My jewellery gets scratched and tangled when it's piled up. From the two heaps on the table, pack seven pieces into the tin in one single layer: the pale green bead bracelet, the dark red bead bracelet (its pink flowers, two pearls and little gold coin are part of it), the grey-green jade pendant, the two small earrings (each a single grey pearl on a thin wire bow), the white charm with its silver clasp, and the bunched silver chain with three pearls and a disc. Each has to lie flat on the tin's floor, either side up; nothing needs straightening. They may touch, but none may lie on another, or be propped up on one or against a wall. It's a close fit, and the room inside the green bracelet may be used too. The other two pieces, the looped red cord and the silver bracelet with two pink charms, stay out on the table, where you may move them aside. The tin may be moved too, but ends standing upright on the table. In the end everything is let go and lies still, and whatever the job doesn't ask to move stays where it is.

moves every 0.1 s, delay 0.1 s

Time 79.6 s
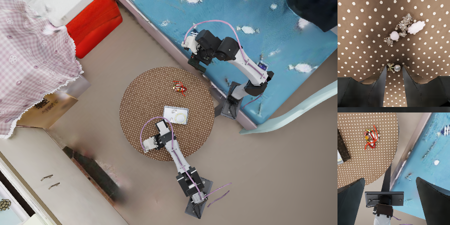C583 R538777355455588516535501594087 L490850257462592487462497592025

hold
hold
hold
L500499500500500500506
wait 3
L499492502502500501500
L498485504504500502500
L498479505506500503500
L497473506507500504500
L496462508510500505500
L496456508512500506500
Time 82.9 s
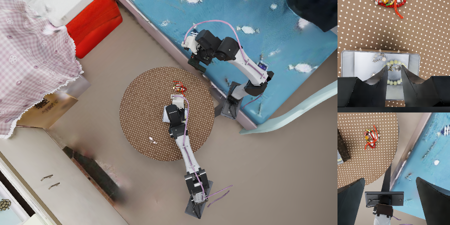C583 R538777355455588516535501594087 L517828301513575565599487495022

L506498502502505498500
L506498502502505498500
L505499502502504499500
L503499502501503499500
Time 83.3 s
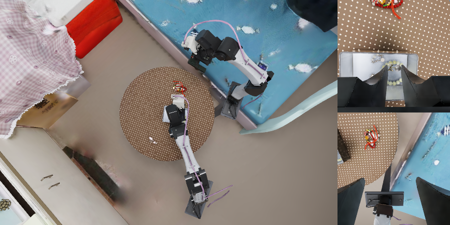C583 R538777355455588516535501594087 L518828301515574566599486493022

hold
hold
hold
L499498500
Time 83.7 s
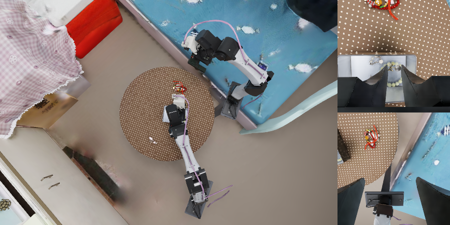C583 R538777355455588516535501594087 L519828301518573566598485490022

L499498500
L499498500
L499498500
L499498501
L499497501
L501503502501500501500
L503507503501502501500
L503517503
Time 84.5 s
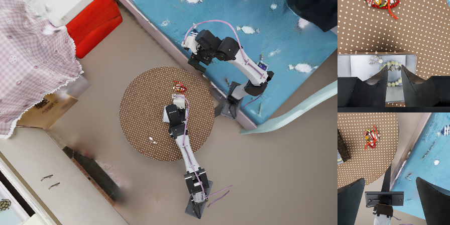C583 R538777355455588516535501594087 L519828301518573566598485490022

L504527501
L504537499
L505541498497500499500
L504537498
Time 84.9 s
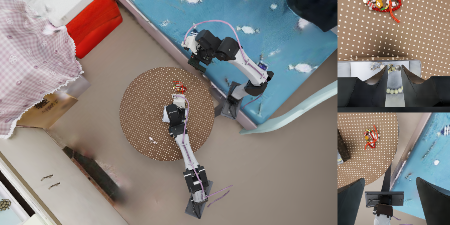C583 R538777355455588516535501594087 L518834304517572568598487489022

L505533498
L504527498
L504524497
L504521496
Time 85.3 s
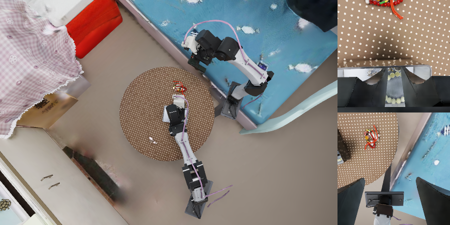C583 R538777355455588516535501594087 L519842304518572567598487488022

L504519496
L503516496
L503514496
L503512496
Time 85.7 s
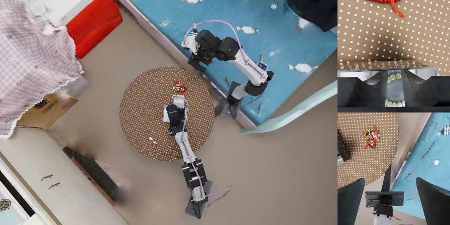C583 R538777355455588516535501594087 L519845304518572567598486488022

L503511495
L503510495
L503510495
L503508497
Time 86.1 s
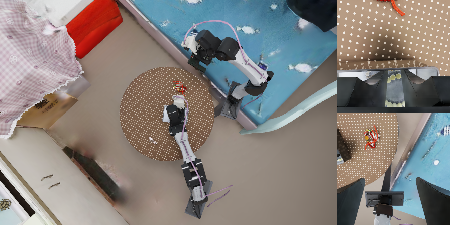C583 R538777355455588516535501594087 L519846304518572567598486488022

L502505499
L501502499
hold
hold
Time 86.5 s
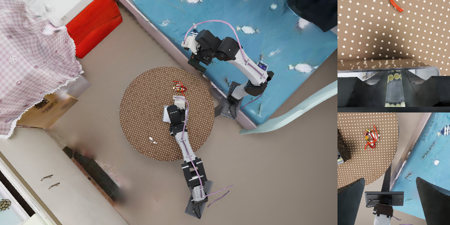C583 R538777355455588516535501594087 L520848303518573566598486488022

hold
hold
L499498501500500500514
L499497501501500500506
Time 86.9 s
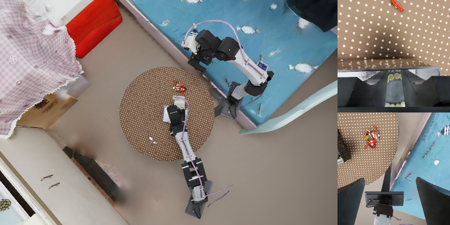C583 R538777355455588516535501594087 L520848303518573566598486489024

L499491502502500501500
L497485503503500502500
L497480504504500502500
L497474506505500502500
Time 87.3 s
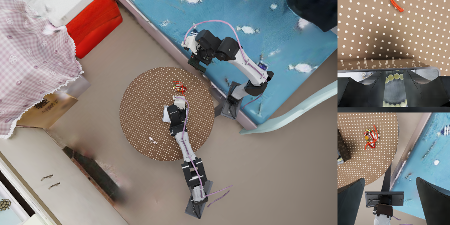C583 R538777355455588516535501594087 L520848303518573566598486489028

L495462505506500502500
L493450505507500502500
L493435504507500502500
L492422506509500503500
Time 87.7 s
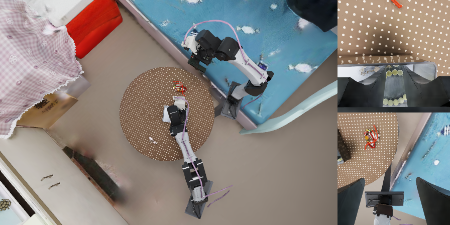C583 R538777355455588516535501594087 L520846301519575564598485490028

L491415502510498504500
L489414497509496504500
L481422473505487504500
L472431453501479504500
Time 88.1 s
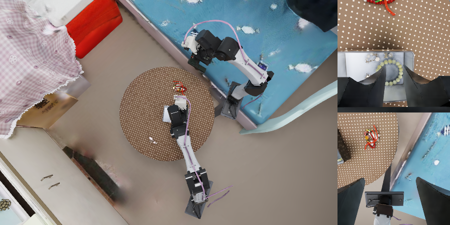C583 R538777355455588516535501594087 L520828299517574565599486491028

L463443435499472505506
L459457426497469505506
R495511497500498499460 L459470422495467504507
R490522495500496498460 L460476421494467503500
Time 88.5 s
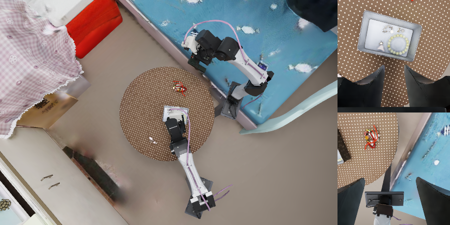C583 R538777355454588516535501594079 L511813279498577564598489517034

R479545490500493494460 L460478421495467502506
R472559487500490491462 L461477421495468502500
R471566485501490490471 L462477420495468502505
R472568487501490489489 L463477421495469502500
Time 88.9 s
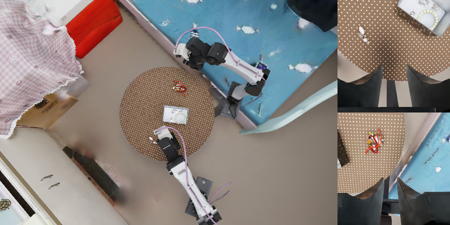C583 R529791352456589512526500597016 L500807253478583552587492549041

R473570488502490489500 L463476422495469502505
R474569488502490490500 L464475423495470501500
R476570488503489490500 L468476430496473501505
R477570489504489490500 L470474437497476502500
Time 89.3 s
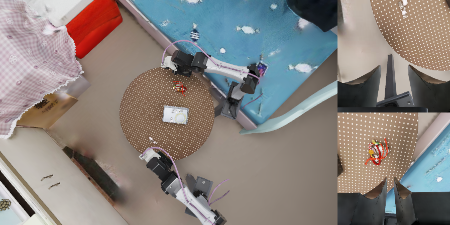C583 R517812348461592508515498599011 L489804227466588533565496576047

R486564493503492491500 L479477454498483503500
R494556497503495493500 L486482467499489503500
R500539502502497496500 L493485482500495504500
R502526502502498497500 L496485490500498504500
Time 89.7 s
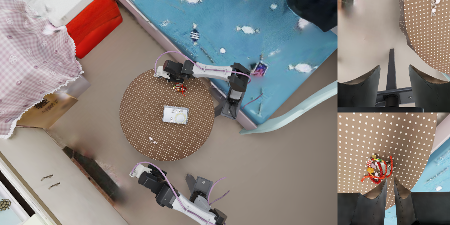C583 R511831346466594507507495600011 L482802213463590523549498587049

R503516501501499497500 L498485494500500504500
R503511501501499497500 L497485495501500504500
R504510501501499497500 L497485495501500505500
R503509501 L497485495501500505500
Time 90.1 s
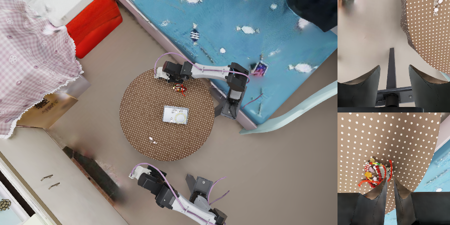C583 R510834346466594507506495600011 L482802212463590522548498588049

R503509501 L498487496501500504500
R504509501 L499491497500500503500
R504508500 L499496498
R502505500
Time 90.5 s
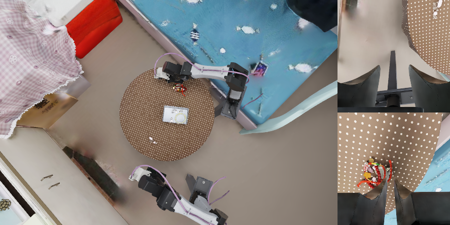C583 R511836347467594507506494600011 L481798211460589523548499588049

hold
hold
hold
hold
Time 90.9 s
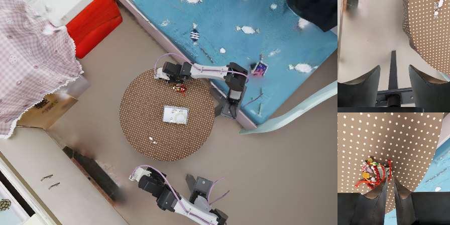C583 R511837347468594508506494600011 L481798210459589522548500588049

R497502500500502499500
R495504501501504498500
R495508502501506497500
R495507502501507498500
R497507503500506499500
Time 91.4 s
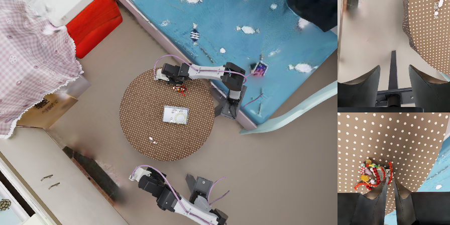C583 R512841347473596509507493600011 L481798210459589522548500588049

R499508503500504500500
R499506502500503501500
R502507502
R502506501
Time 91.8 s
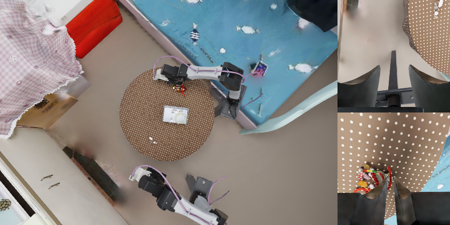C583 R512844347473596510509492599011 L481798210459589522548500588049

R501504501
R501502501
R501501501
R501501501
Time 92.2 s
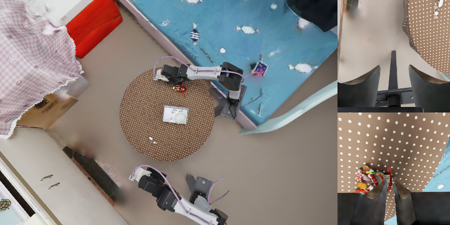C583 R512845347474596510509492599011 L481798210459589522548500588049

hold
hold
hold
hold
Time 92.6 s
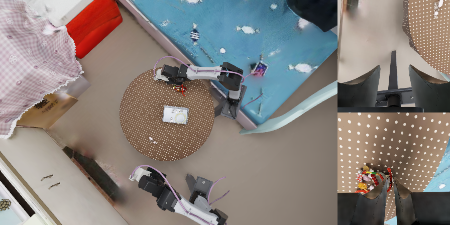C583 R512845347474596510510493599011 L481798210459589522548500588049

R500500501500500499489
R500500501500500499489
hold
hold
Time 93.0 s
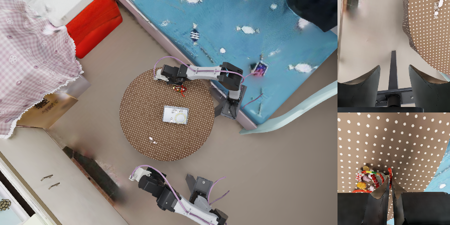C583 R512845347474596510511493599004 L481798210459589522548500588049

hold
hold
hold
hold
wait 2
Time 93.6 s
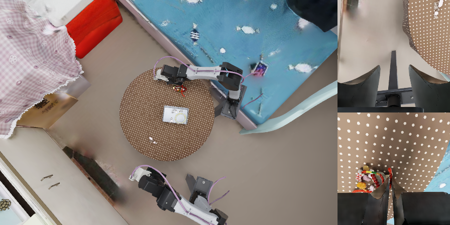C583 R512845347475596510511493599004 L481798210459589522548500588049

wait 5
R497493500501500503497
R496486500501499505497
R495480501502500507497
R494473501503500509497
R492463502503500512497
R492456502504500515497
R472463503499500508497
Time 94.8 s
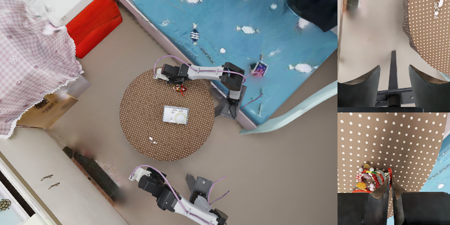C583 R511841347471595512511491599004 L481798210459589522548500588049

R453473504493500500497
R441489505490499495497
R445505501487499492497
R466518496489499495497
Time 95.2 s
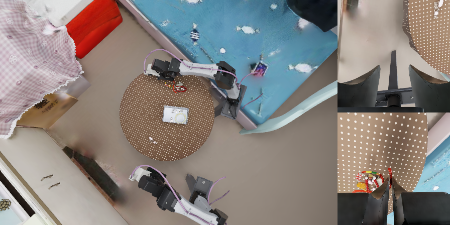C583 R497833350475596508510494599004 L481798210459589522548500588049

R480523494493500500497
R494523493495500501497
R497523493496500502497
R503527492496500499497
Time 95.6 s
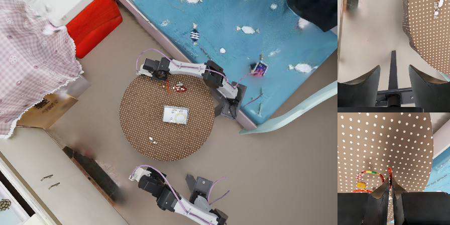C583 R490840351476597504510498600004 L481798210459589522548500588049

R507528491495500497497
R507522492495500498497
R506517492496501499497
R505511492496501499497
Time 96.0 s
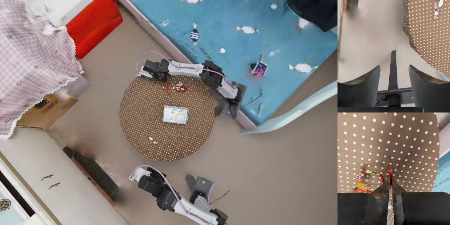C583 R490846350477597504509499600004 L481798210459589522548500588049

R505508493496500499497
R505507493496500499497
R505507493496500499497
R505507493496500499497
R505507493496500499497
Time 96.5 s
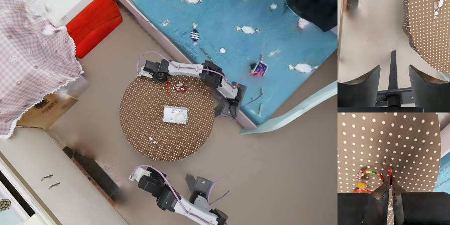C583 R490847350477597503510499600004 L481798210459589522548500588049

R504506494497500499497
R502503496
R501502498
hold
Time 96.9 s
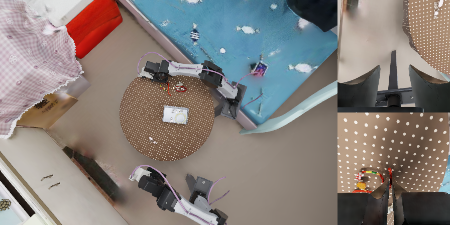C583 R491848349477597500510502600004 L481798210459589522548500588049

hold
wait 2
R500498501500500500514
R500497501500500501508
R498490501501500503505
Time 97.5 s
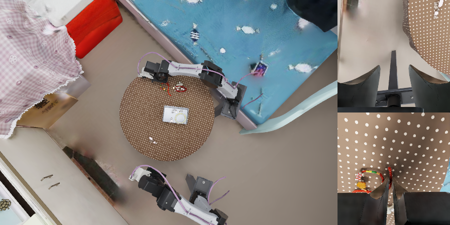C583 R491848349477597500510502599010 L481798210459589522548500588049

R496482501501500504500
R494467501501500505500
R492453502502500505500
R504446493504499507500
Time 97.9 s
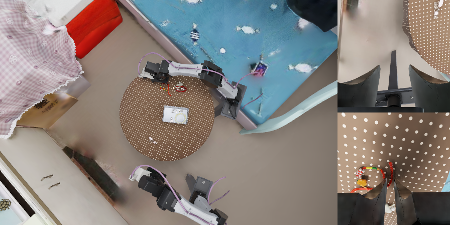C583 R493848348481598499510503599012 L481798210459589522548500588049

R514445485508499511500
R535453472511499512500
R545463463513498513500
R551479462513498512500
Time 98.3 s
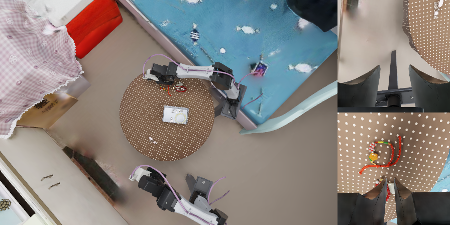C583 R501838341473596503508499600012 L481798210459589522548500588049

R552490466513499511500
R535502483510501507500
R517511497507502504500
R503510506505503503500
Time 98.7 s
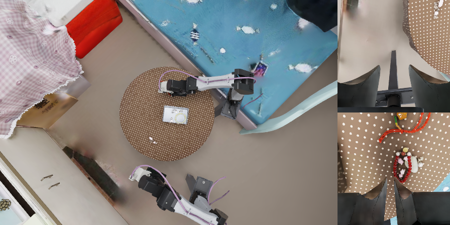C583 R516838329464593510504491599012 L481798210459589522548500588049

R502506507504503501500
R499500506503502501500
R498497506503502501500
R499497505503501501500
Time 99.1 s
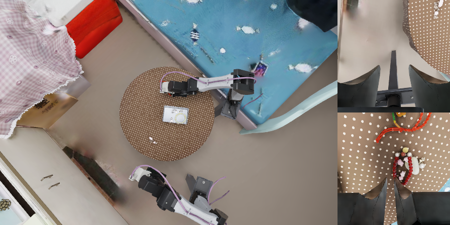C583 R517841330463592512506489599012 L481798210459589522548500588049

R499497505503501501500
R499497505503501501500
R499497505503501501500
R498497504
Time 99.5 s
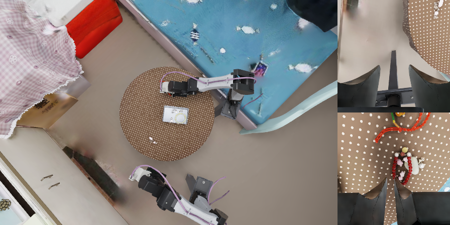C583 R517841330463592513506488599012 L481798210459589522548500588049

R499497503
R499497502
R499497501
R498497500
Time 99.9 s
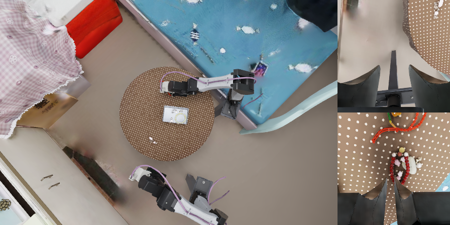C583 R517841331463592515507487599012 L481798210459589522548500588049

R498497499
R498497499
R498497500
R498498500
R499498500
R499498500
R499498500
R499503501
R498509502
R500514502
R505520502500500497500
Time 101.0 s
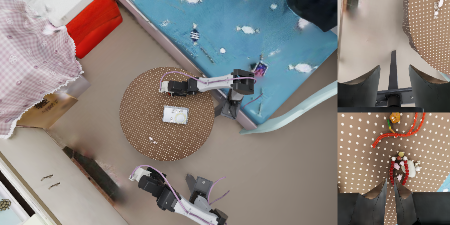C583 R514841331460590515508487599012 L481798210459589522548500588049

R509524502499500495500
R509525502499500494500
R510524502499499494500
R509522501499499495500
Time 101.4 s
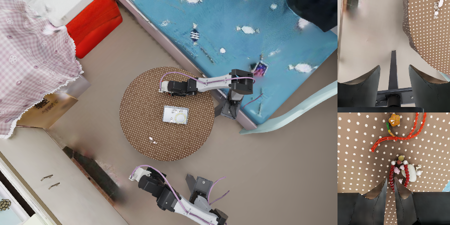C583 R514844332459590516508486599012 L481798210459589522548500588049

R509519500499499495500
R509518499499499495500
R509516499499499495500
R509515499499499495500
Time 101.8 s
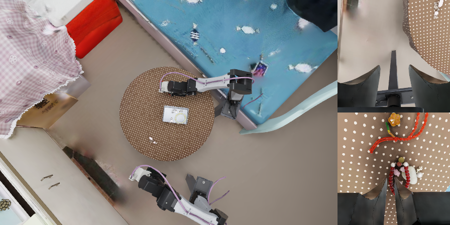C583 R514846332459590516508486599012 L481798210459589522548500588049

R509514499499499495500
R509514499499499495500
R507512499499499496500
R504506499
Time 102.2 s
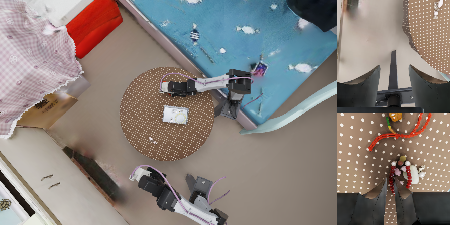C583 R515848332462591516507486599012 L481798210459589522548500588049

R501502499
hold
hold
R500500500500500500488
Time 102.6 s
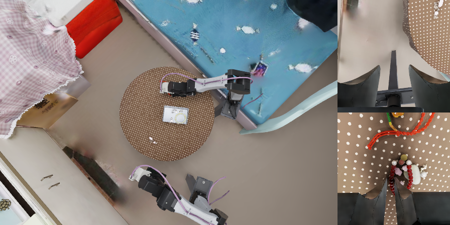C583 R516849332463592515506486599012 L481798210459589522548500588049

R500500500500500500488
R500500500500500500494
R500500500500500500494
R500500500500500500494
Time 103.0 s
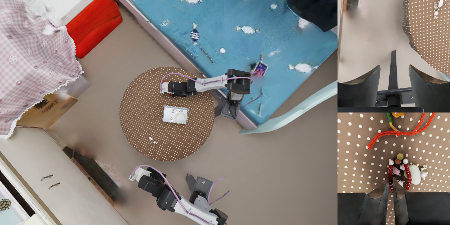C583 R516849332463592515506486599007 L481798210459589522548500588049

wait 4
R498494500500500502494
R496488500500500504494
R494481501501500506494
R492475501501500509494
R491465501501500512494
R490458501501500514494
R486446482498484510494
R484437463496467504494
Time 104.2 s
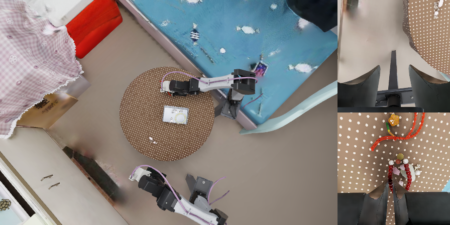C583 R515841332456588515506487599007 L481798210459589522548500588049

R478433449495454500494
R472432440493446501494
R474453431494444499494
R477477424495443496494
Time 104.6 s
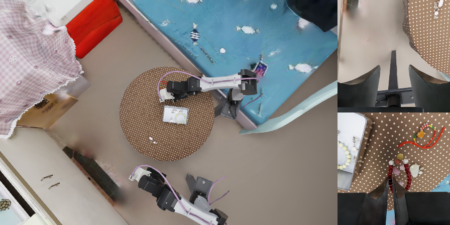C583 R511824319460592492466493594007 L481798210459589522548500588049

R480493423496445495494
R481497427497448495494
R485504451497465499494
R490512472498480501494
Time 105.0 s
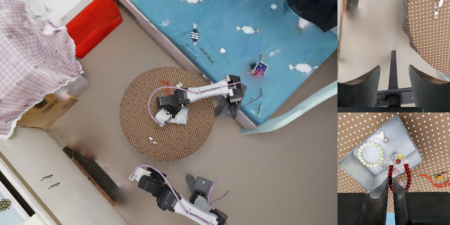C583 R506825297483595473422504563007 L481798210459589522548500588049

R495510489498491502494
R497507494499496502494
R501506496499497500494
R502503496
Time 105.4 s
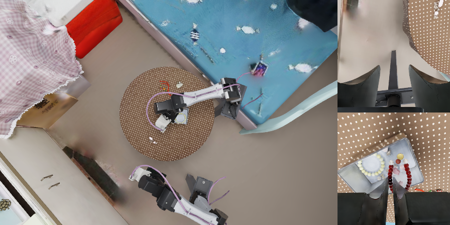C583 R504828293484594470416503554007 L481798210459589522548500588049

R501501496
R501501496
R501501496
R501501496
R501500496
